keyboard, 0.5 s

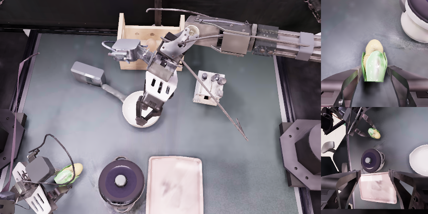R -29 581 262, -46 81 -37, 16 49 86, 53. L -251 802 162, 49 77 42, 65 1 -76, 44. Camera 823, 2 90 43, 100 -2 0

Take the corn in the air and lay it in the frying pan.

R> a23 r3 w3 L> d11 r36 w2 i2 e2 l1 x11
